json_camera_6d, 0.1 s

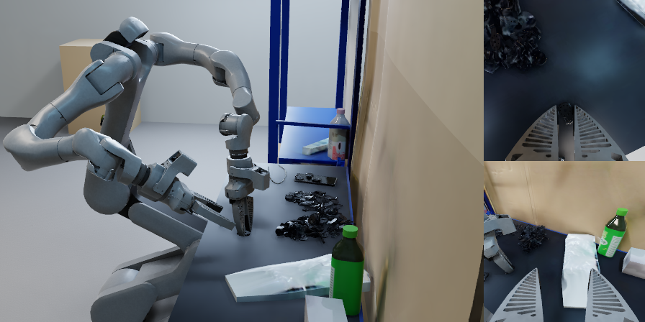R -47 143 1427, 77 44 45, 33 33 -89, 93. L 9 214 1735, 7 96 28, -55 27 -79, 28. Camera 813, 0 -94 -34
{"right": {"position": [-0.047, 0.143, 1.427], "rotation": [0.542, -0.834, -0.107, 0.328, 0.328, -0.886], "gripper": 0.093}, "left": {"position": [0.009, 0.214, 1.735], "rotation": [0.831, 0.101, -0.547, -0.552, 0.274, -0.788], "gripper": 0.028}}

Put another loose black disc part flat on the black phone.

{"right": {"position": [-0.047, 0.143, 1.427], "rotation": [0.542, -0.834, -0.106, 0.329, 0.326, -0.886], "gripper": 0.094}, "left": {"position": [0.010, 0.216, 1.735], "rotation": [0.831, 0.100, -0.548, -0.552, 0.274, -0.787], "gripper": 0.019}}
